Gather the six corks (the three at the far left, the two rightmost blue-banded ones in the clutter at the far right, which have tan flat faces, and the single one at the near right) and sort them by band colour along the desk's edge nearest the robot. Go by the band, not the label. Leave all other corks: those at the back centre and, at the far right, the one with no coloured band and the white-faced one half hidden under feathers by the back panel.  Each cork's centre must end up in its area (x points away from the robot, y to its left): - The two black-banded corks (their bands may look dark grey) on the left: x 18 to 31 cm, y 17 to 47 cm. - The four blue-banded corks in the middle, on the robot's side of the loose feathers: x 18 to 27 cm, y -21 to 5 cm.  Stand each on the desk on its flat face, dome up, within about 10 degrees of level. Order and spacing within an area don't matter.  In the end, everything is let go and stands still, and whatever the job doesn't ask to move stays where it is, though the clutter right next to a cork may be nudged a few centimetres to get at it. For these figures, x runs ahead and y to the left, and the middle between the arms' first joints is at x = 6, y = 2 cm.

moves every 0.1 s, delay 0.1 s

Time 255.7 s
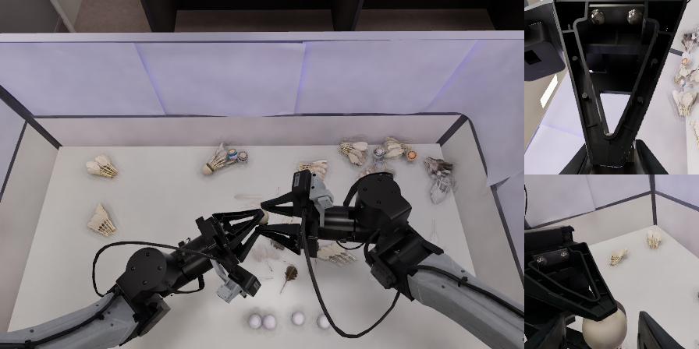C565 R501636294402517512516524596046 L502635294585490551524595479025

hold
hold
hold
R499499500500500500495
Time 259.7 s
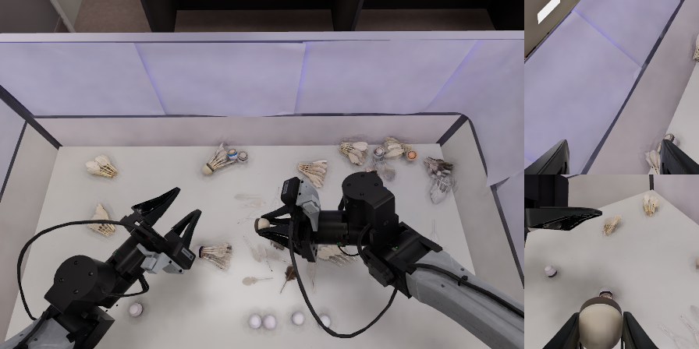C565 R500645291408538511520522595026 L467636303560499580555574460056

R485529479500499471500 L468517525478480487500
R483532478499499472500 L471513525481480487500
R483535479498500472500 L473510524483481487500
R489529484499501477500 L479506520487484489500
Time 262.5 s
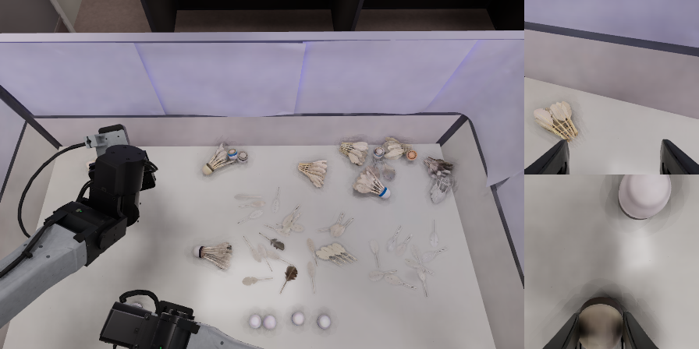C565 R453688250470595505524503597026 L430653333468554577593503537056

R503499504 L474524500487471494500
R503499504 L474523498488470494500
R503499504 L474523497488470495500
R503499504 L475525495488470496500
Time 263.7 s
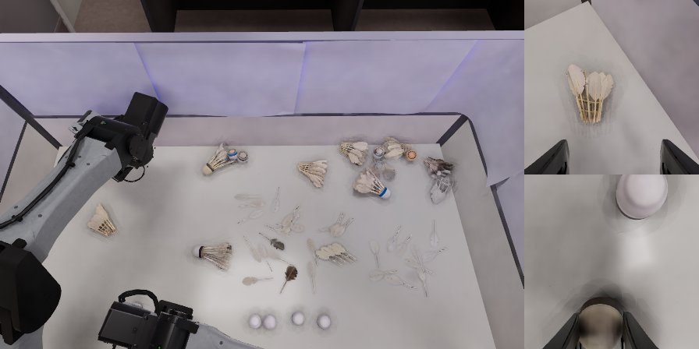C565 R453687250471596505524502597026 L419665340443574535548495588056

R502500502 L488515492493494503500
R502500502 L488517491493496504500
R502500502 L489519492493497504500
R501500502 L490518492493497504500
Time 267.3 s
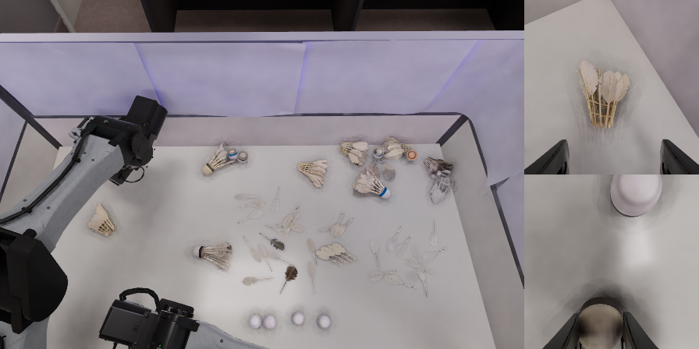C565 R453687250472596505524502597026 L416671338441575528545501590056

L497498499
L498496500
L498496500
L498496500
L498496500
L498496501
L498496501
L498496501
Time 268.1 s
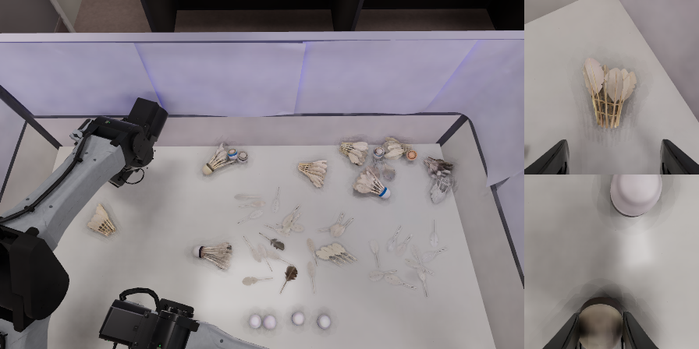C565 R453687250472596505524502597026 L416671338440575527544502590056

L498496501
L498496501
L499496501
L499496501
L499496501
L499496501
L499496501
L499496502
L499497502
L500497502
L500498501
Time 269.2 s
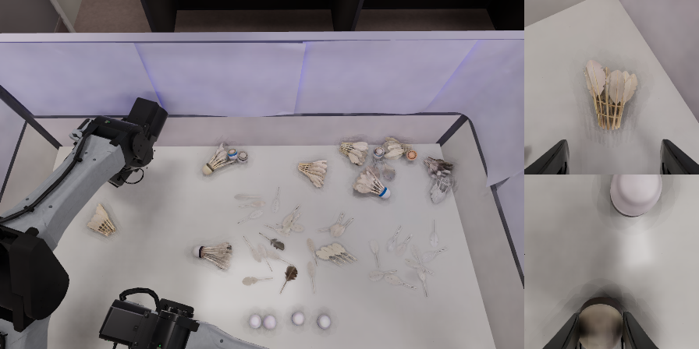C565 R453687250472596505524502597026 L415671338440575528544502590056

L500498501
L500498501
L500498501
L500498501
L500498501
L500498501
L500498501
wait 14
R500500500500500500516 L498504501
R500500500500500500516 L496509502
R502494499500500500511 L491519504
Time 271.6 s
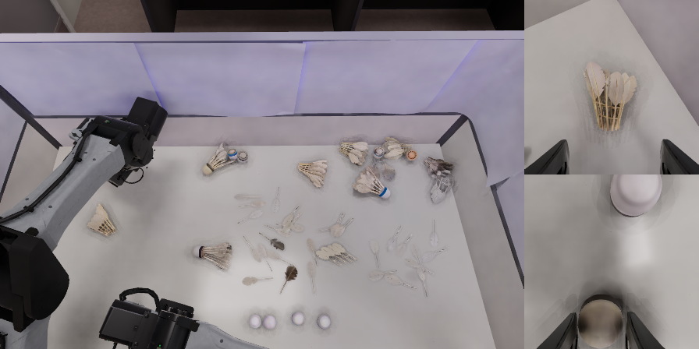C565 R453688250472596505524502597041 L415671338440575528543502590056

R504488499 L487528505
R508474498 L486533505
R512460497 L488534507
R510459497 L493528506
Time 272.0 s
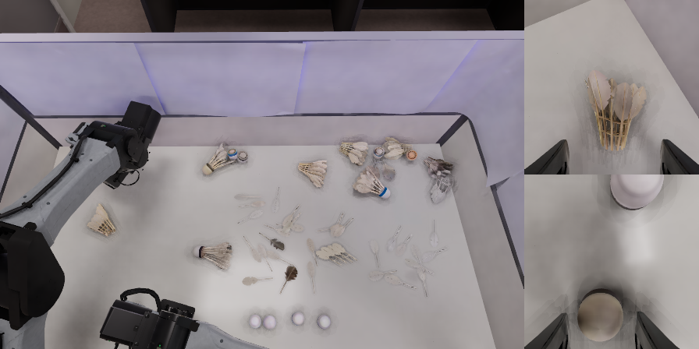C565 R455688250475597504525502597042 L410676339439574527542501591056

R513446499501501503500 L496527505498503500500
R516439501501501504500 L496526504498503500500
R516446501501501504500 L497524502498502500500
R526454505501503503500 L497523501497502500500
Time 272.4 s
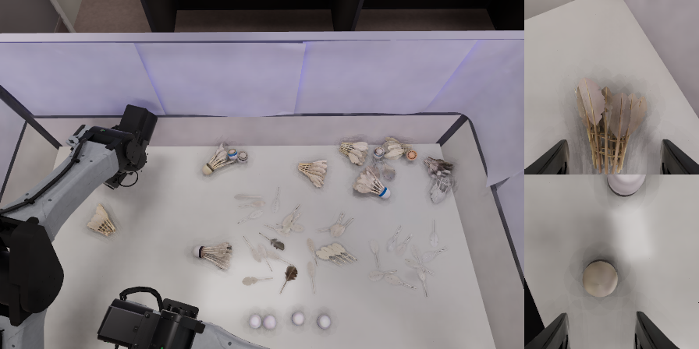C565 R458676250473596505525502597042 L408680341439574528542500591056

R535465508500505501500 L497522500497502500500
R536473509500506500500 L498520499497502500500
R534472513501507503500 L499518498496502500500
R534471514502508504500 L500516497496502500500
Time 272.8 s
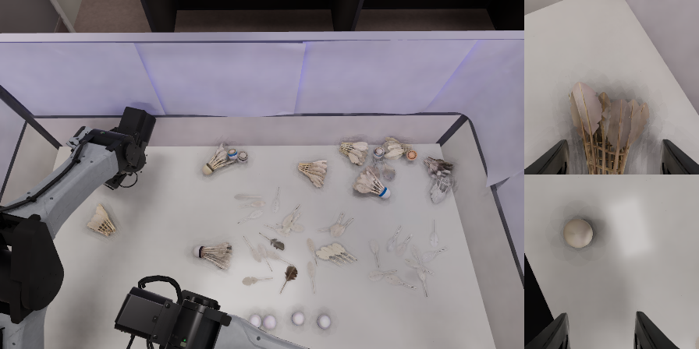C565 R469670254476597505530502595042 L407682342439574529542500591056

R536472514502508504500 L501515497496502500500
R535471517502508505500 L501514497497502500500
R536472518502508505500 L501514497497502500500
R537475517502508505500 L501514497497502500500
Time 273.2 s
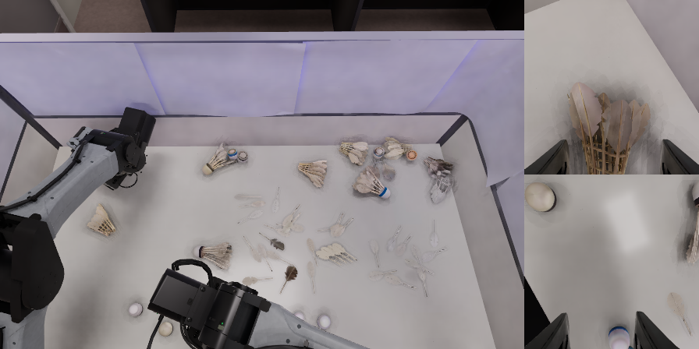C565 R482665259477597507538502592042 L407683342439574529542500591056

R538476515502508505500 L501514497496502500500
R538476514502508504500 L501513497496502500500
R537476514502508504500 L501512497497501500500
R537477514502508504500 L501511497497501500500
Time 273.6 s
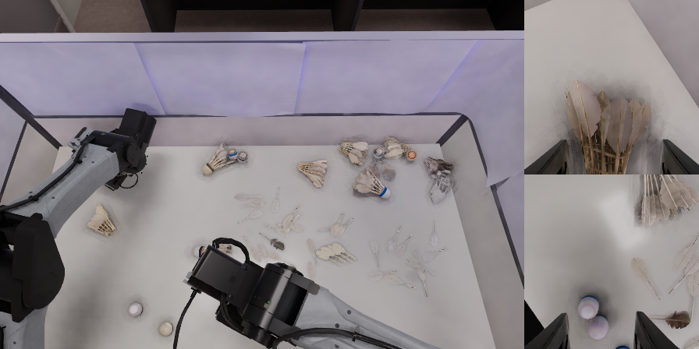C565 R494661265477597510547502588042 L407684342439574528543501590056

R540479514502507503500 L501510497
R540480513502507503500 L501510497
R541480512502506503500 L501510497
R542481511501506502500 L501510497
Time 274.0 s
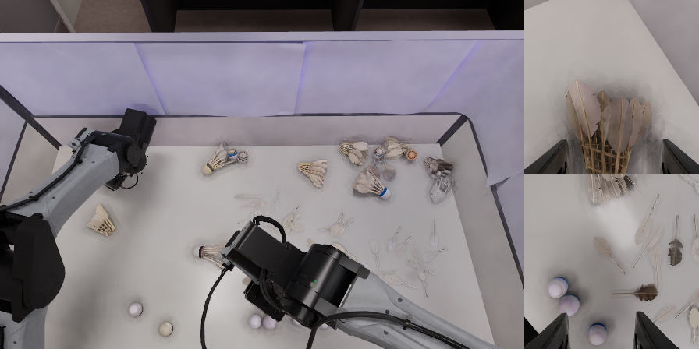C565 R506656272477596513556502583042 L407684341439574528543501590056

R541481510501505502500 L501509497
R542482509500505501500 L501506498
R543484507500505501500 L501502499
R542485505499505501500 L502500500
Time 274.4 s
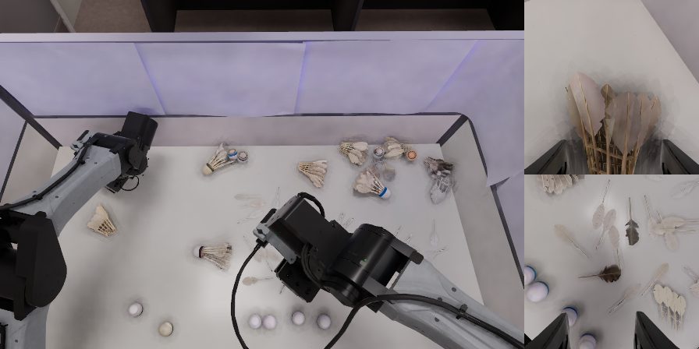C565 R519651279477596517563501578042 L407686341439574527543503590056

R542485504499505501500
R542485505499505501500
R541485504499504501500
R542486504499504501500
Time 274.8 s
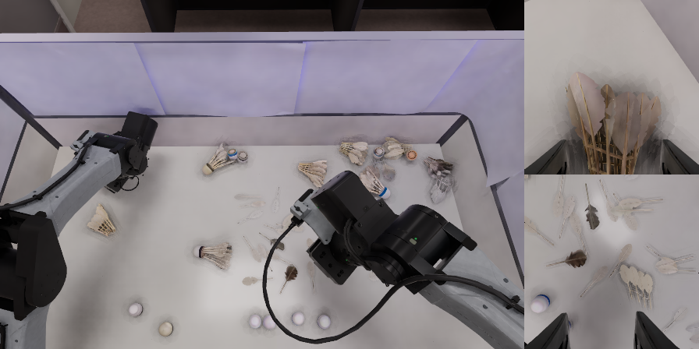C565 R534647286480596520571501570042 L407686341439574527543503590056

R541486503499504501500
R539485503499504501500
R535486502499503501500
R528485501500502502500
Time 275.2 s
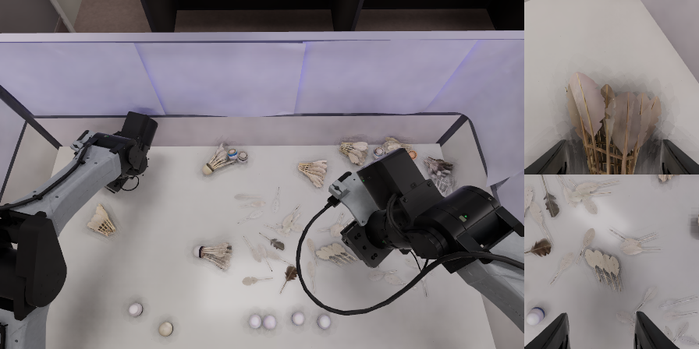C565 R545646290483596520576501565042 L407686341439574527543503590056

R521483500501501503500
R516482499502500503500
R512483498502499503500
R509484497502499503500
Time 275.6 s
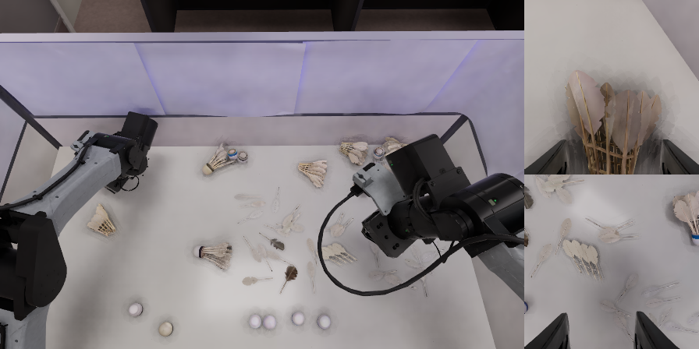C565 R553644293484597519579501562042 L407686341439575527543503590056

R507485497502499503500
R506486496502499503500
R506487497502499503500
R506487497502500503500
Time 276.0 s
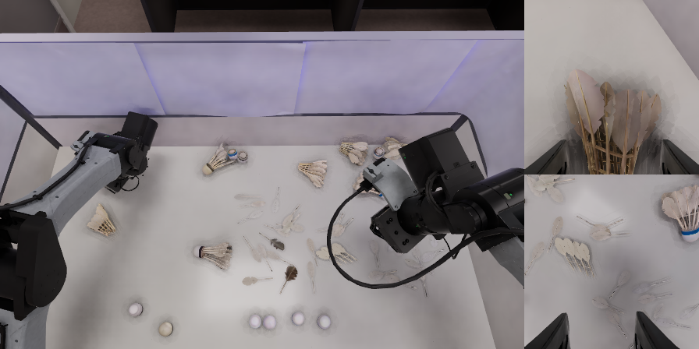C565 R555643294484597520579501561042 L407686341439575527543503590056

R506487497502500503500
R503487496502499503500
R500488495502499503500
R498489494502498503500
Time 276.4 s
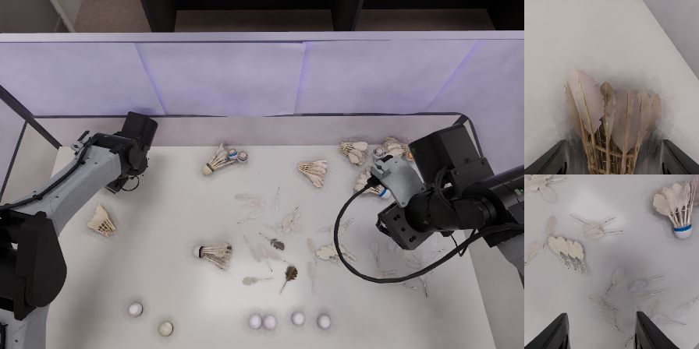C565 R558642295484597520580501560042 L407686341439575527543503590056

R497490494502498503500
R497490494502498503500
R497490495502498503500
R497490495502499503500
R497490495502499503500
R498490495502499503500
R498490495502499503500
R497490495502499503500
R498490495502499503500
R498490495502499503500
R498490495502499503500 L500500501500500500495
R497490495502499503500 L500500500500500500495
R497490495502499503500 L500499501500500500494
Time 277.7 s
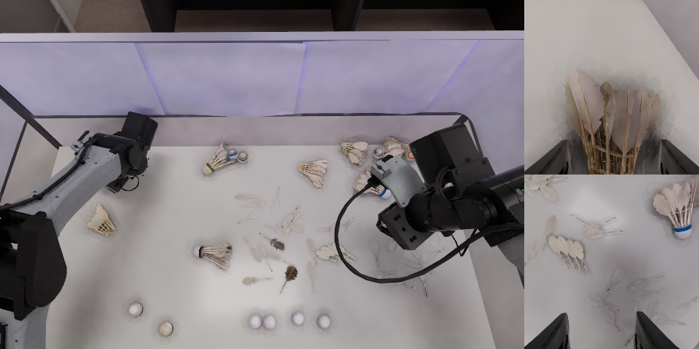C565 R557642295483597520580501560042 L407686341439575527543503590051

R498491495502499503500 L500500501500500500494
R498491495502499502500 L500500501500500500494
R498491496502499502500 L500499501500500500494
R499492496502499502500 L500499501500500500494
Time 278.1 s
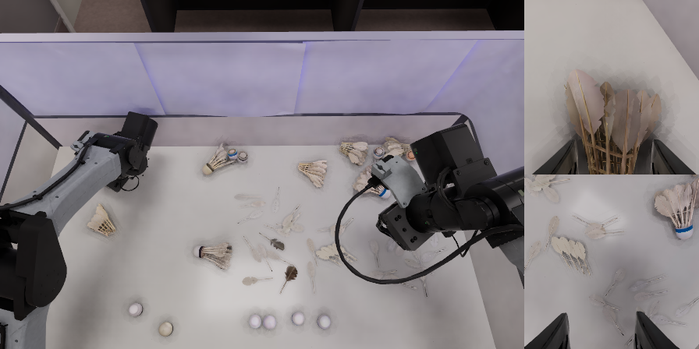C565 R557642295483597520580502560042 L407686341439575527543503590043

R499492496502499502500 L500500500500500500494
R499492496502499502500 L500500501500500500494
R499492496502499502500 L500500501500500500494
R499492496502499502500 L500500501500500500494
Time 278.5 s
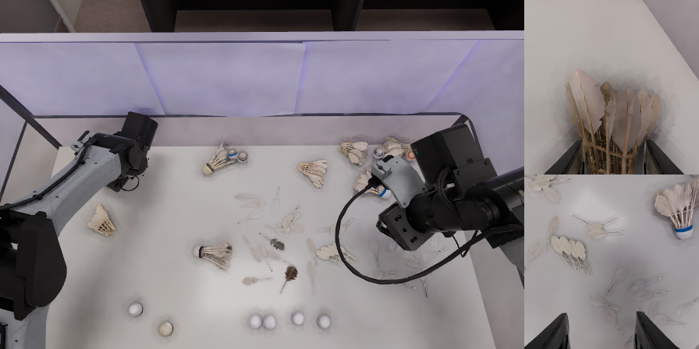C565 R557641294483596520580502560042 L407686341439575527543503590035

R499494496 L500499501500500500494
R499497498 L500500501500500500494
L500500500500500500494
R499503499 L500500500500500500495
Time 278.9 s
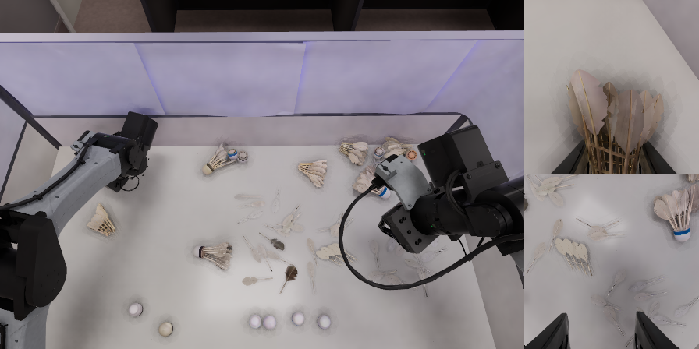C565 R557639294481596522579502561042 L407686341439575527543503590031

R500503499 L500500500500500500495
R500503500 L503500501500500500507
R500503500 L506500501
R500503500 L510499501
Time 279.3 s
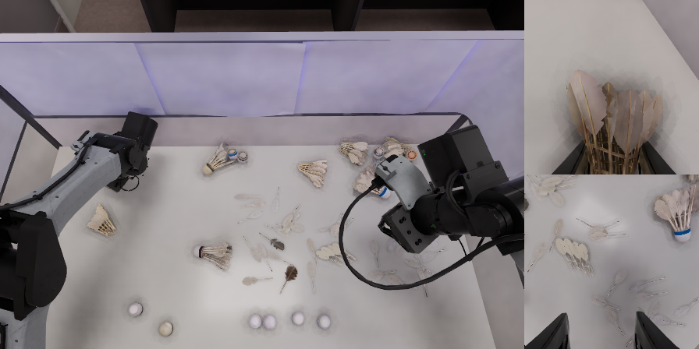C565 R557639294481596522579502561042 L407686341439575527543503590031

R500503499 L512499503
R500503499 L517500503
R500502500 L518504501
R500502500 L516507498
